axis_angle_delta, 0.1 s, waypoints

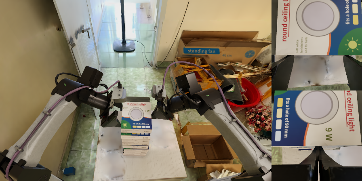R 260 -69 303, 3 87 -50, 100 -4 -2, 0. L 263 69 309, -3 -82 -57, -100 3 0, 87. Camera -60 16 835, 66 -2 -75, -1 -100 2

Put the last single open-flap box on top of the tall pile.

right position: -0.5 0.9 0.6; rotation: 0.65 -0.63 0.43 4.9
left position: 0.1 -0.3 -0.2; rotation: -0.73 -0.59 -0.33 4.0; gripper: 8.6
